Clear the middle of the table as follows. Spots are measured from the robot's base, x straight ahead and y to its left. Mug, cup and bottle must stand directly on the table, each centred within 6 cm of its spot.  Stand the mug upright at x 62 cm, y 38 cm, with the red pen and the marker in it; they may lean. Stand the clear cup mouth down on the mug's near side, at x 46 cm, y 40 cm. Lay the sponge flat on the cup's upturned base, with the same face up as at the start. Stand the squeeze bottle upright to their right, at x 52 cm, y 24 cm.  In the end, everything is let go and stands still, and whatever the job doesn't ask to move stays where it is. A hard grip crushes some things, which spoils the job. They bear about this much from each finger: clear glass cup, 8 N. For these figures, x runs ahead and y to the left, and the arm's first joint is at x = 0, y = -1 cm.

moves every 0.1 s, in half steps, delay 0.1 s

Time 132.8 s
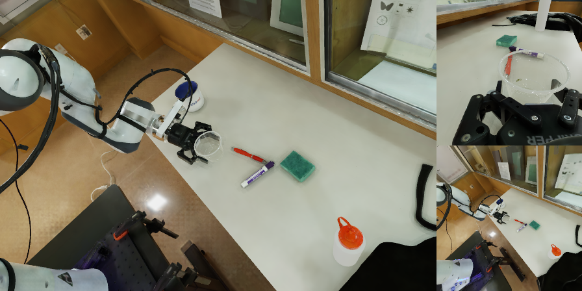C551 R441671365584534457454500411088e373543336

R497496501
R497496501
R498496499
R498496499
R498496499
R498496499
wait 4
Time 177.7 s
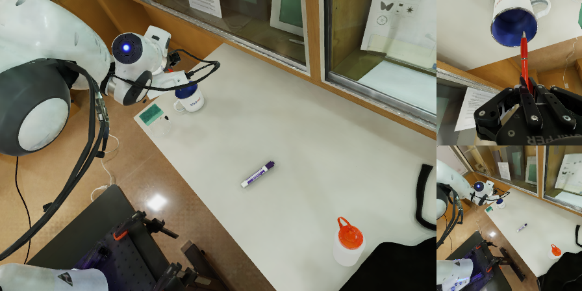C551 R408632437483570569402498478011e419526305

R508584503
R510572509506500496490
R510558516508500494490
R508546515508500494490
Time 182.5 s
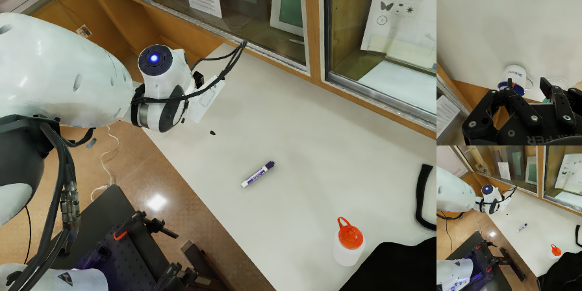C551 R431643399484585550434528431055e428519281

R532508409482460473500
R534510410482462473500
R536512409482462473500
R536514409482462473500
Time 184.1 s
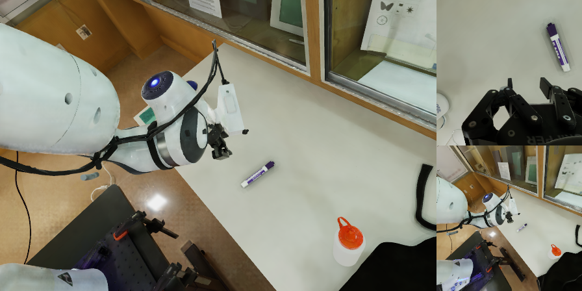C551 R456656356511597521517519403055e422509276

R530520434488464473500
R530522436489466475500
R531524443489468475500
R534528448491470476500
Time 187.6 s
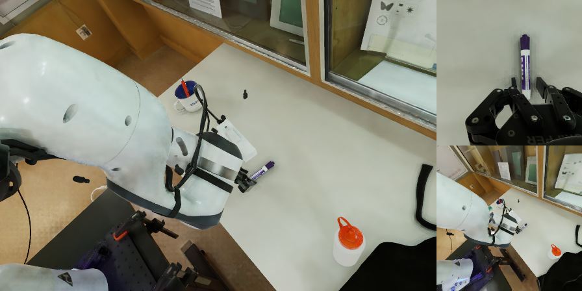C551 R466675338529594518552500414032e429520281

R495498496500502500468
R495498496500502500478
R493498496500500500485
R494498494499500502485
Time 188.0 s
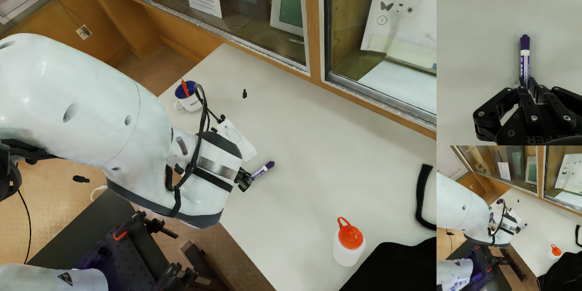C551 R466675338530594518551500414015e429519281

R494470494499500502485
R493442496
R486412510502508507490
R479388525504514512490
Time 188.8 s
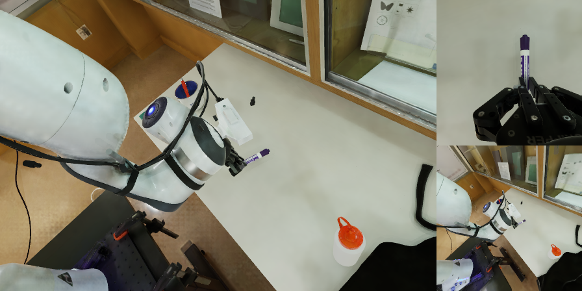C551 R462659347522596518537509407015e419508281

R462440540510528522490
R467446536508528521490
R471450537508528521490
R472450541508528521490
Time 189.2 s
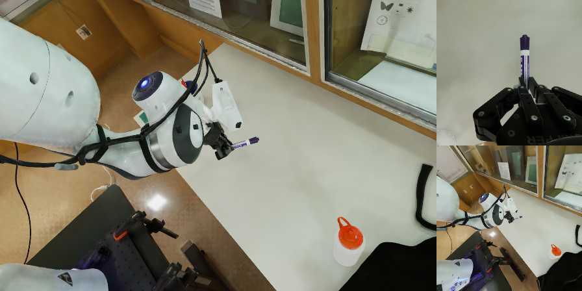C551 R456651356513597521520518404015e417504277

R472454546507528523490
R472456548507528523490
R473458550508530521490
R475462555510530522490
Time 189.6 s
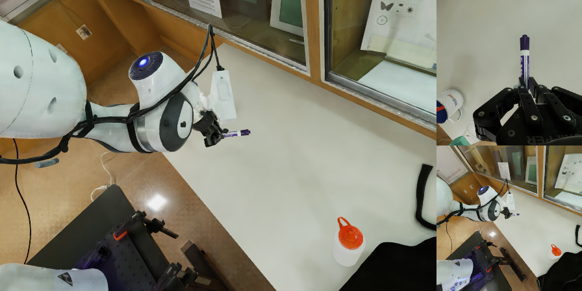C551 R451644364505597524502524403015e417503274

R476466560509532524490
R477468564509532524490
R477472570509532524490
R476476574510534527490
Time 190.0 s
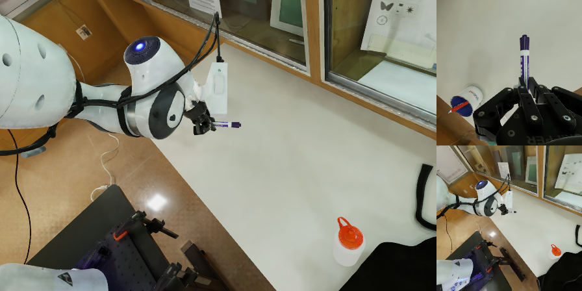C551 R446639373499596529484528405015e417503273

R475480576510534527490
R475482576510534528490
R475484576510534528490
R474484580510532528490
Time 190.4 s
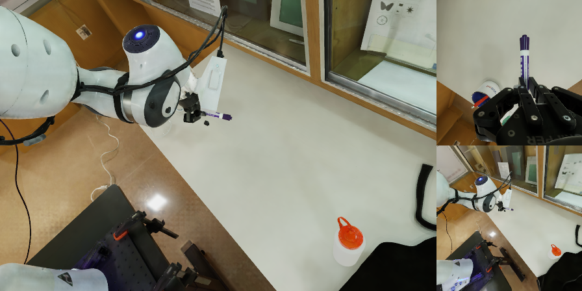C551 R441635382493594534465530411015e418504275

R473486582510532527490
R472486584510532527490
R471488587512534527490
R472488590513534525490
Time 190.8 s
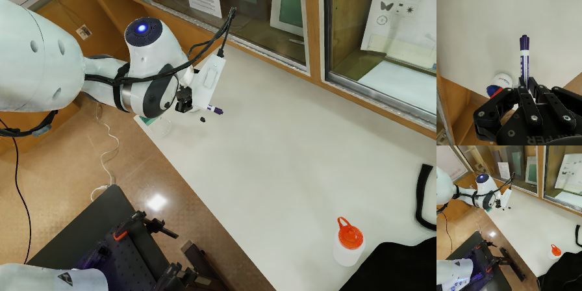C551 R435633392487591540448528419015e420507277

R474490591515534526490
R474492591515534526490
R474492591515536526490
R476494591513536525490
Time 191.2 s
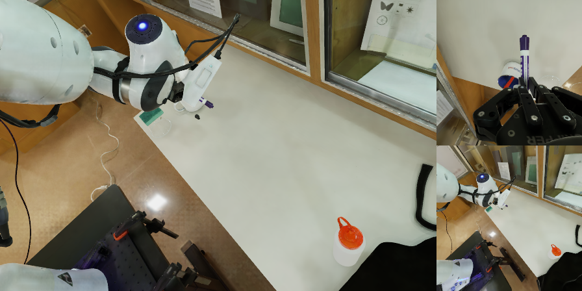C551 R430631403483587547432524430015e422510281

R474496591513536525490
R476496591513534523490
R476500591513534523490
R479502590513536523490
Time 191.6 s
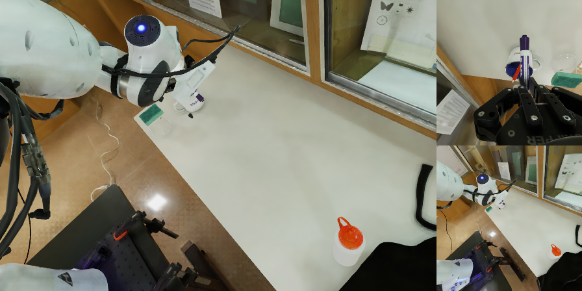C551 R424629414480582554419518444015e423514286

R481504589513536523490
R482508587511536523490
R493510565508526515490
R496512562506524513490
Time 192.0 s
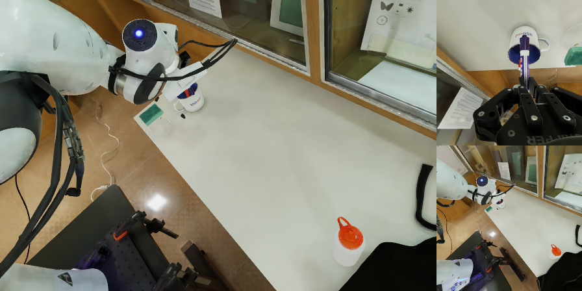C551 R418628424479576562410510457014e423519291

R500510557506524513490
R500510557507524511490
R504510546506520508490
R504512539504518506490
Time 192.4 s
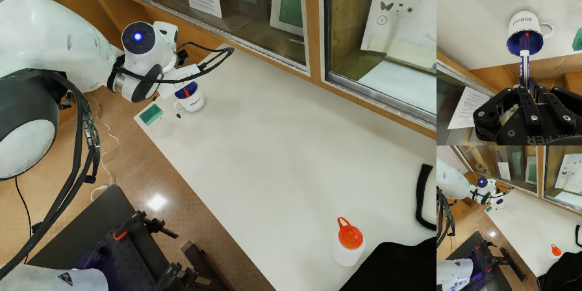C551 R416628430480573566406505466014e423521295

R507512536504516506490
R508512534503514503490
R508512534503514503490
R508512532503514503490
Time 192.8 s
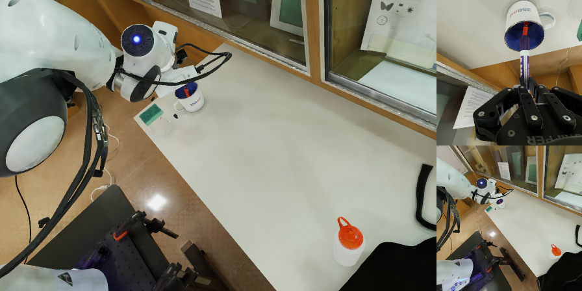C551 R415628434481571568404502471014e423523298

R506512532503514503490
R506512532503514503490
R508514526502512501490
R512514521503508499490
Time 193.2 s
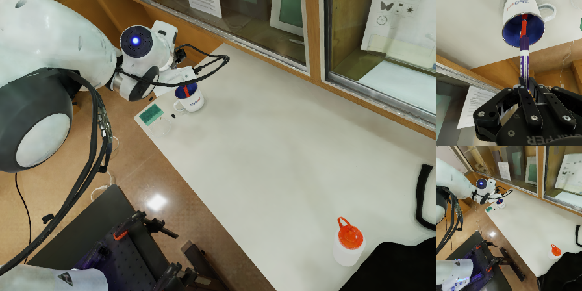C551 R413627436481570569403499475014e422525300

R514514515501506498490
R516512514501506496490
R517512512501506496490
R515512511501506496490
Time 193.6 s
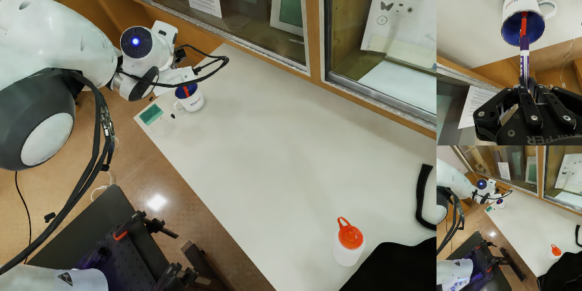C551 R414628437482569570403499476014e422525301

R511512510
R506508508
R503504505
hold
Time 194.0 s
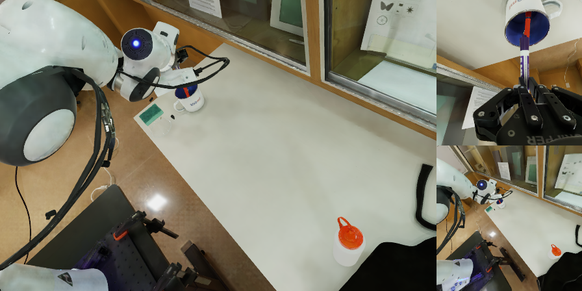C551 R415629439484569570402499479014e421526302

hold
hold
hold
hold
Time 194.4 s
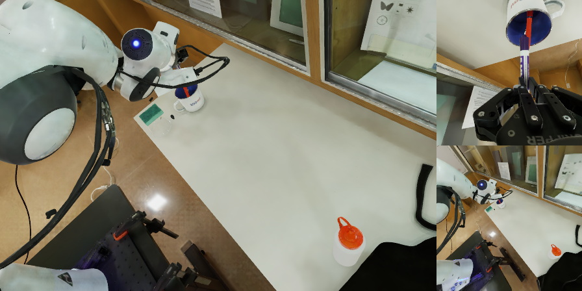C551 R415629439484569570402500478014e421526303

hold
R499522497
R500544500
R500570500
R499580504
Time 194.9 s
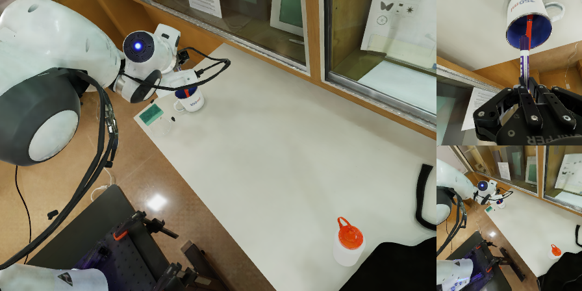C551 R415633438484570570402500478014e422529303

R497578508
R496564511
R498550514
R500536513
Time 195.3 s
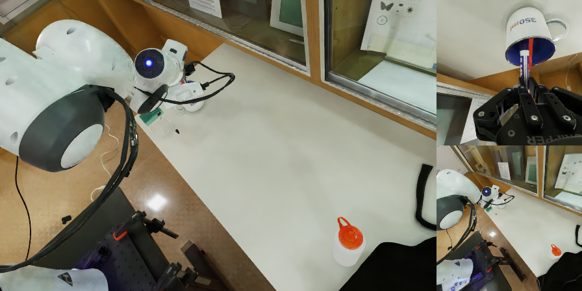C551 R415645437484570570402499479014e424536306

R500528513
R501520511
R499518510
R499516510
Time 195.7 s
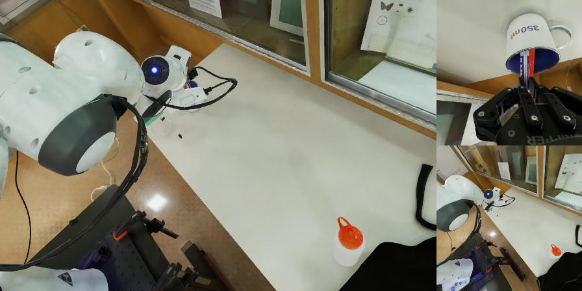C551 R415649437484570570402499479014e425540307

R499518508
R499518508
R499512508
R497506508
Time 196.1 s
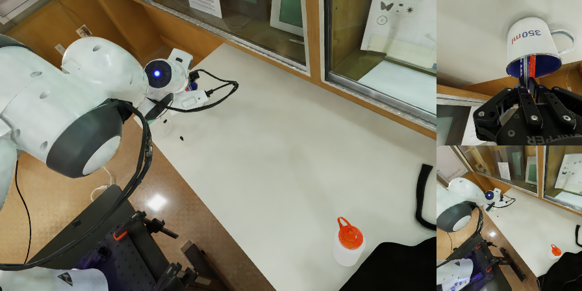C551 R415652437484570570402499479015e425543308

R497500508
R497496508
R497496508
R497496508
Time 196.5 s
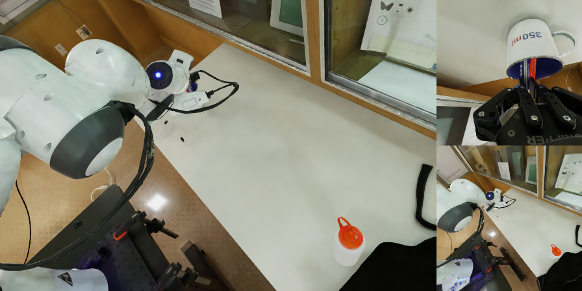C551 R415652438484570570402500478015e425543308

R498498506
hold
hold
hold
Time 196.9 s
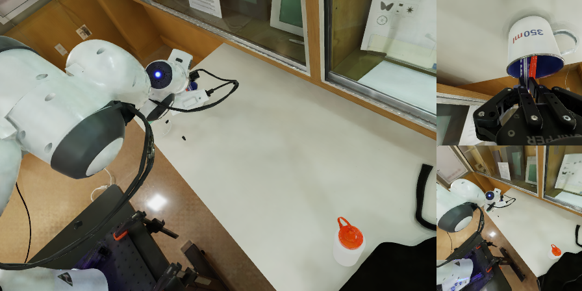C551 R415652439484569570403501477015e425544308

hold
R500498500499500502540
R500498500498500499540
R504476480498500499540
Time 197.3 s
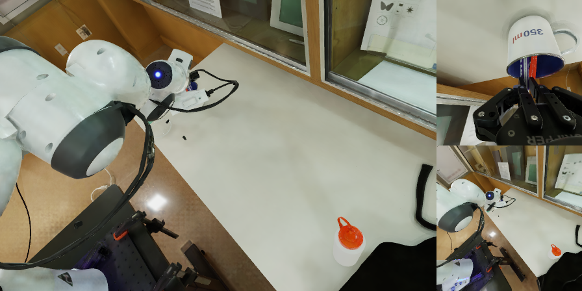C551 R415652439484569570402500478024e425543308

R506454462498500499540
R515438442496500501540
R518426422494498500540
R522430408488496498535
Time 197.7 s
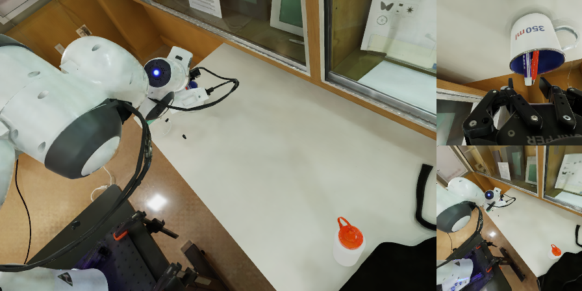C551 R418647437486569571402501480062e426539305

R521440399484496499526
R522456396477494499517
R522464396473494499507
R528472391467494498500
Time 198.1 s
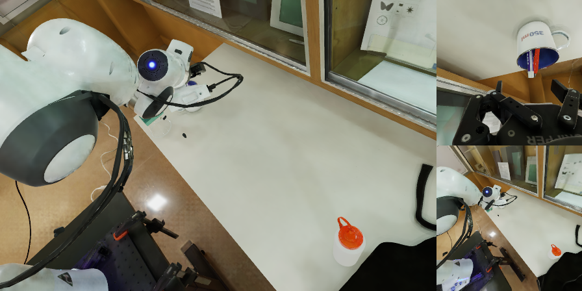C551 R424639427487572568402502480088e426529298

R536476385465496497500
R541476381463498496500
R532480397468498496500
R532480397467500498500
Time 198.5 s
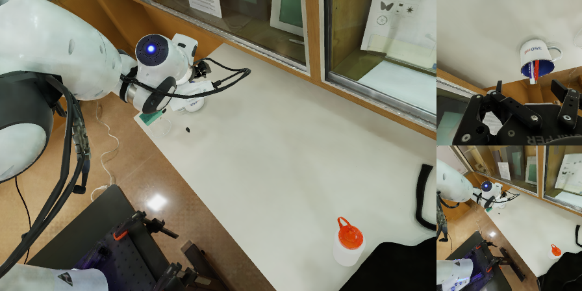C551 R432637417489581558402502478088e422518293

R531482392467500498500
R535482387465500497500
R526484401469498498500
R527484399469498498500
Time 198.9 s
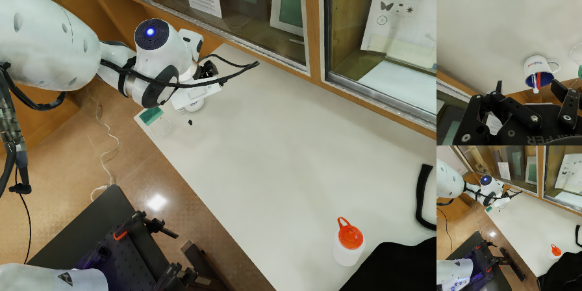C551 R440635406491588547402502479088e417510290

R528486396469498498500
R535488389465500497500
R526490403470498496500
R525488405470498496500
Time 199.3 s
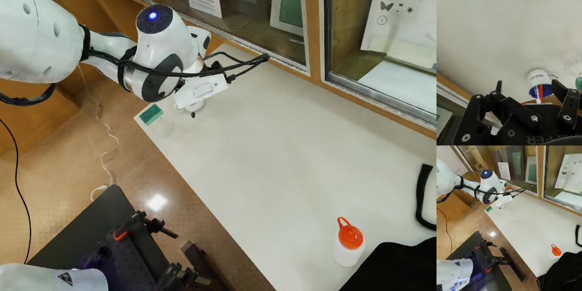C551 R447633395494593536402502479088e413505288

R526490403470498496500
R531490394467498498500
R524492409471498499500
R528490408471498499500
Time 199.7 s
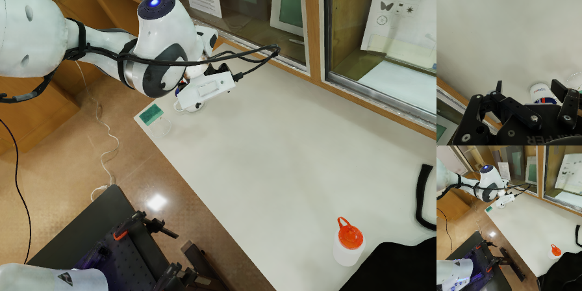C551 R454632384497597525402502478088e409502286

R530492409469498498500
R536492403467500498500
R527492418473500499500
R528492416473500499500
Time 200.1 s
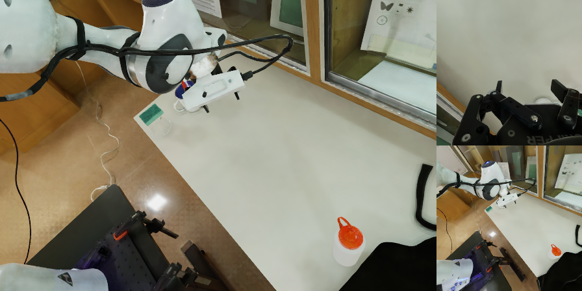C551 R462631374500599513402503479088e408500285

R529494413470498501500
R536494404466498499500
R527494418472500501500
R527494418472500501500
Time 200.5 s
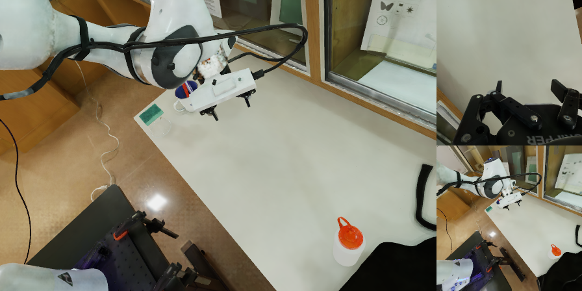C551 R469631363503600501402503478088e407499284

R528496415470500501500
R535496408466500499500
R526498422472500501500
R526500422472500501500
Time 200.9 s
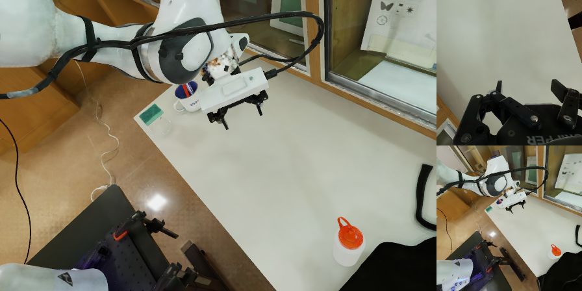C551 R476630353506599489402503478088e408500284

R529502419472500501500
R536506411468500500500
R526508427474500502500
R528512427473500504500
